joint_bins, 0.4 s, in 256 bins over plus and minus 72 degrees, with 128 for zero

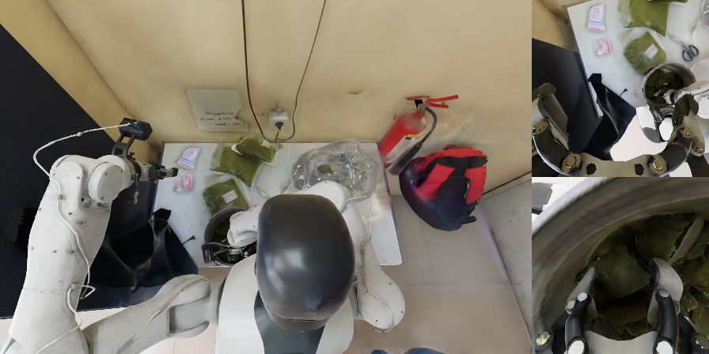R joints 17 -105 -31 -93 12 -5 40, 182 185 59, -19 31 -93, 95 29 -10, 54. L joints 56 50 -87 -107 -55 -6 -68, 354 349 508, 53 -13 -84, -25 -97 0, 120. Camera 15 55 1183, 41 -2 -91, -2 -100 2

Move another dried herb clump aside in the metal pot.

130 127 126 128 129 128 126 136 128 128 128 128 128 128 128 255
